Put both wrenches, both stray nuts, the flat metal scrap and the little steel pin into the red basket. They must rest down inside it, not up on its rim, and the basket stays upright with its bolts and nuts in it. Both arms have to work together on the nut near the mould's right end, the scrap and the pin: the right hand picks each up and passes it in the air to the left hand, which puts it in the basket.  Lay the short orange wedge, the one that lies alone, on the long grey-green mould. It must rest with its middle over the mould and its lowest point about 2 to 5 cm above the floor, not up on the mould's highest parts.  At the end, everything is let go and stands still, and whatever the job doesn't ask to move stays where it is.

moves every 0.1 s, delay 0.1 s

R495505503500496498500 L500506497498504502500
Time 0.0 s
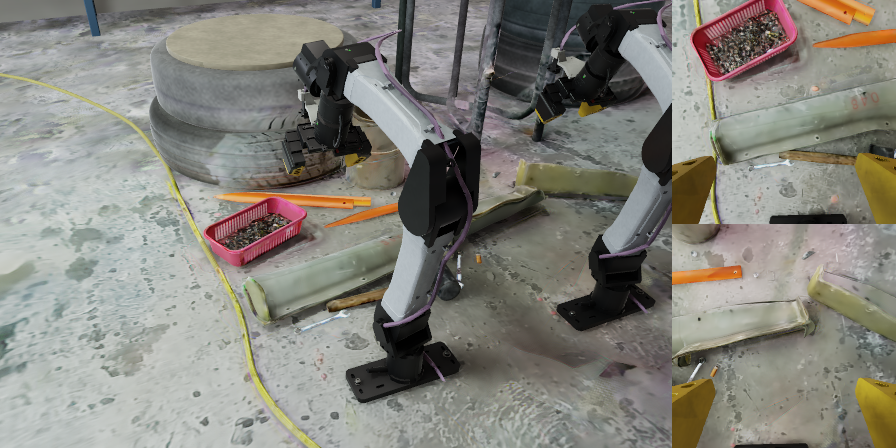C535 R623625531484589543594499535094 L494628479485590540593500536095

R490510506499493496500 L500511494497508503500
R479523512499485491500 L500524486493517506500
R469532519498478488500 L499531480492525510500
R462541524498471485500 L499539475491533513460
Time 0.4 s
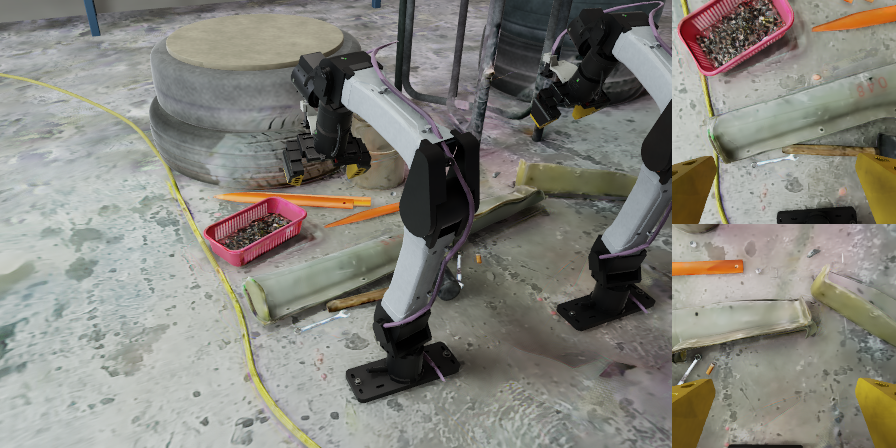C535 R618631533485591539589495546094 L495637475488594533597504524095

R460542529500468483500 L498544474491539514460
R459543530501465483481 L496547475491542514460
R458542530501464484481 L495548477491544514467
R458543530500463485489 L495549478491546514477
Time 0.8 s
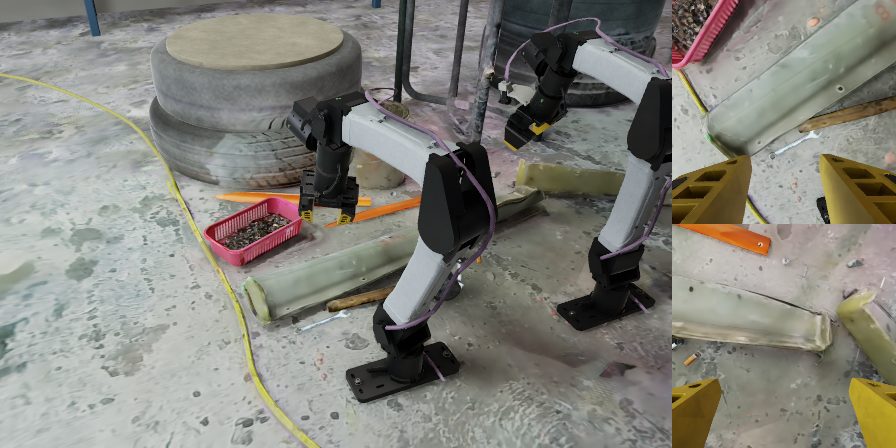C535 R604646541488595530567485573076 L496654465492597525599512487030

R457543530500462485500 L495549478492547513493
R456541530500461487500 L494549477492548512500
R454537531500460489500 L494549478492548511500
R454535530500460490500 L494549479492548510500
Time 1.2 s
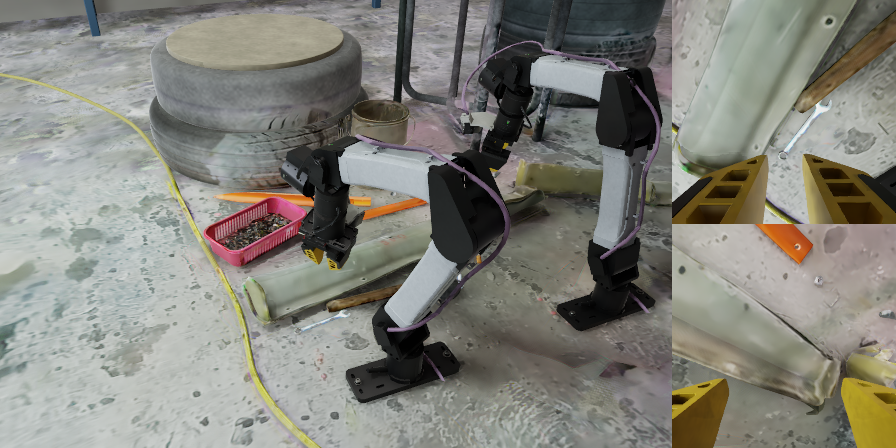C535 R591663549492598521533483593075 L496673456495598517583513446023

R454537528499460490500 L494550479493547509500
R454540526497459490500 L494546485495537508500
R455541524496458491500 L494543491497528507500
R458542521495459491500 L493530499500518505500
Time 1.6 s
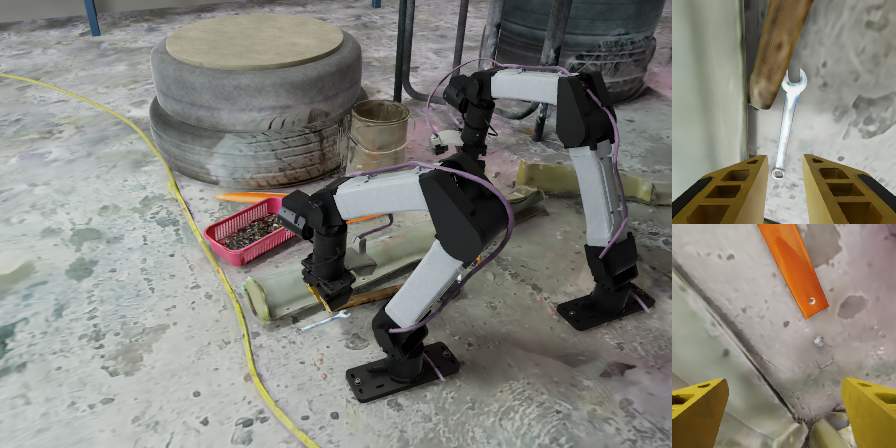C535 R576676560494598517494483598075 L497690449496599511557511418023

R461543516493460491500 L493519502501511504500
R473542506491469492500 L493507504502506503500
R484542497490478493500 L496503502501503502500
R497532487490486494500
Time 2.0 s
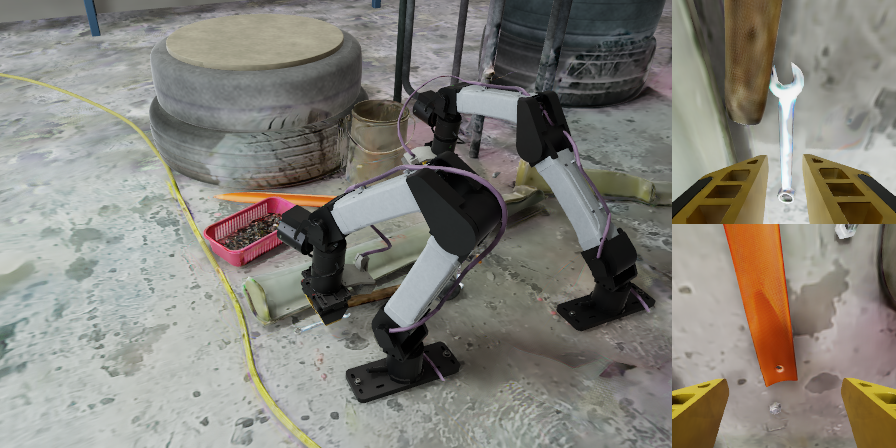C535 R565690568496599513463487592075 L494694450492599513549515414023

R500520487492492496500 L502502498
R499509489494495498500 L504502497
R498506490495496499500 L505502496
R498506490495497499500 L505502497
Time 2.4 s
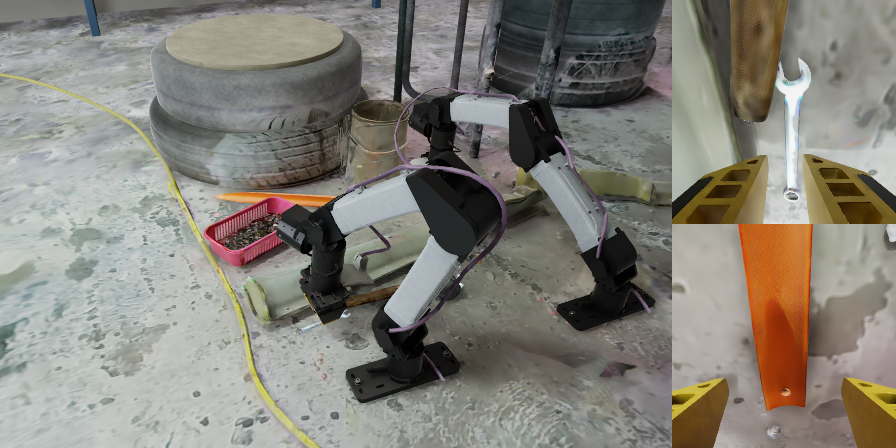C535 R566694567498600510459491591075 L494694450492599513549515414023

R498506490495497499500 L503502497
R498506490495498499500 L503501498
R498506490495498499500 L502500498
R498505491495498499500 L502500499
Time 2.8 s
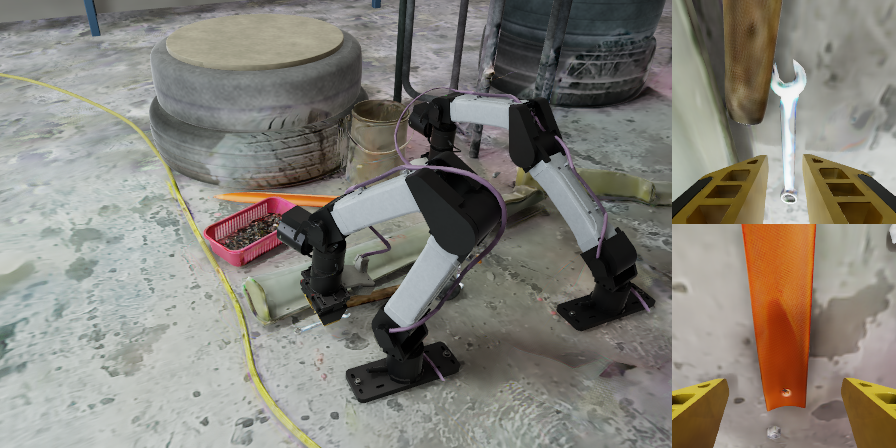C535 R566694566499600508458492590075 L494694450492599512548514414023

R499504493497498500500
R500501495
R501500498
hold
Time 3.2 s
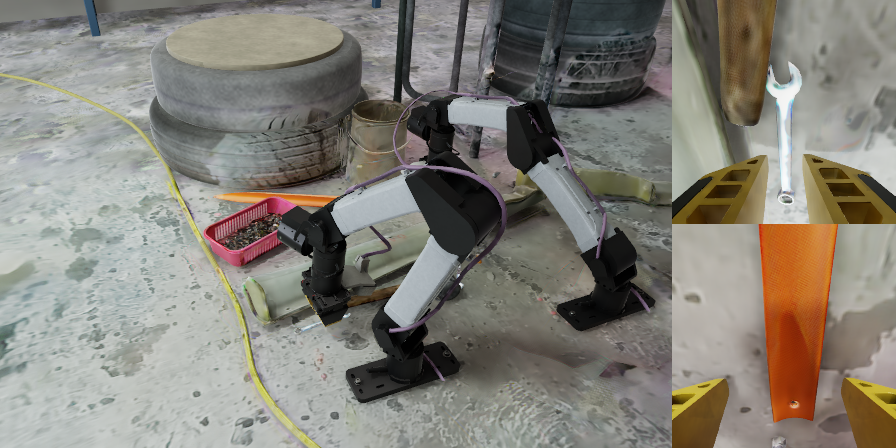C535 R565696565499600505456495590075 L495694449493599512548514414023

R500498500
R501498500
R500496501
R499494503
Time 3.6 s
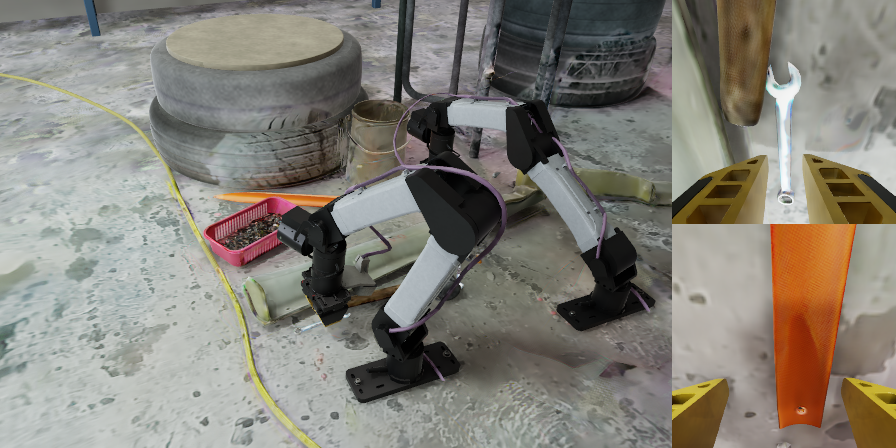C535 R566697564500600503456497590075 L495694449493599512548514414023

R498492504
R498492503
R499493503
R499493502
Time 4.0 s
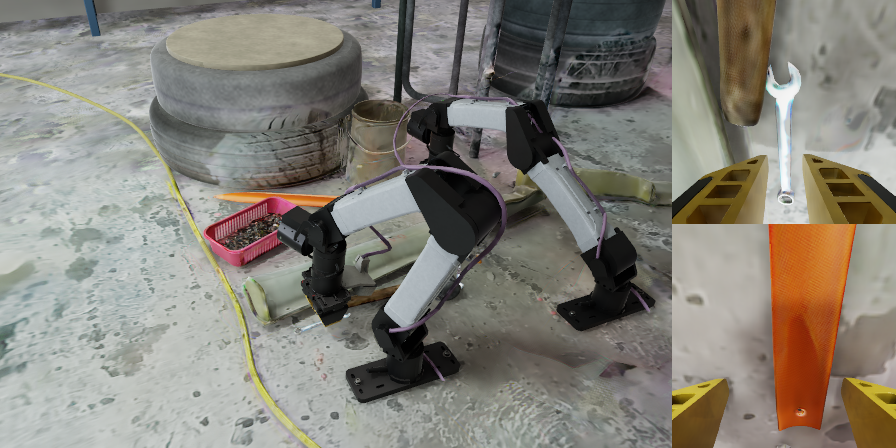C535 R566697564499600504456496590075 L495694449493599512548514414023

R499494502
R500496501
hold
hold
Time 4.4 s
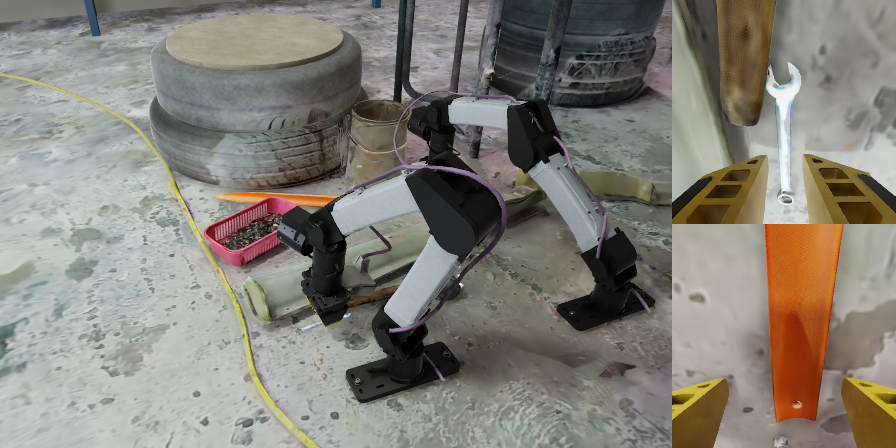C535 R565695564498600506456494590075 L495694449493599512548514414023

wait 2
R499502499 L501501502
R499503497499499499500 L503502503
R499507497 L502505503
R499511497 L502509502
R499515496 L501511502
R500519495 L500511502
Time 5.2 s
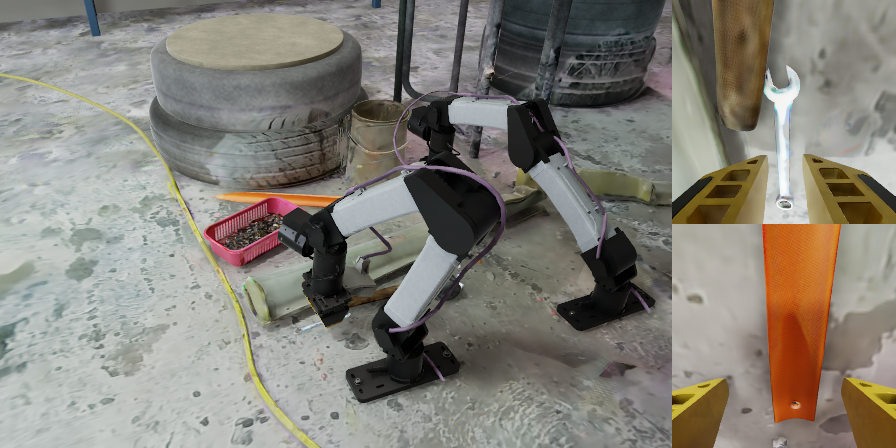C535 R565697564498600506456494590075 L496696449494599511549513414023

R501519495 L499509503
R501517496 L498508503
R500514497 L499505503
R499511498 L500503502
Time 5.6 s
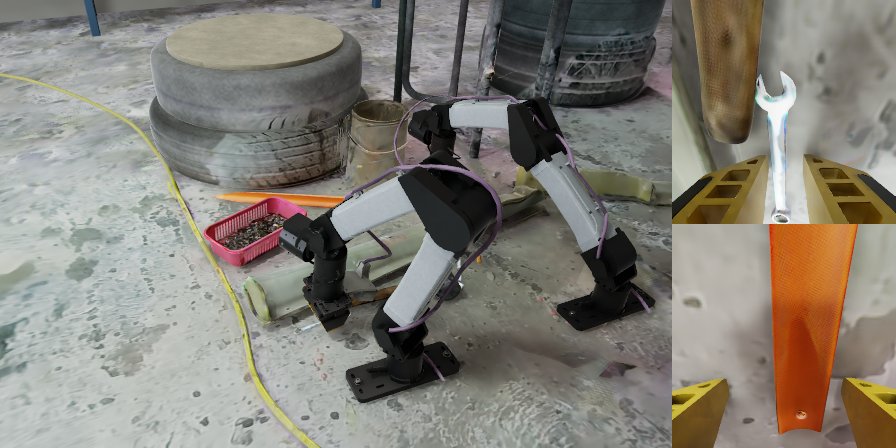C535 R566698564497600507456493590075 L496698449494599511549513414023

R500511497 L500503502
R499511498 L500503502
R500511498 L500503502
R500511497 L500503502
R500512497 L500503502
R500511497 L500503502
R500511498 L500503502
R500511498 L500503502
R501511498 L500503502
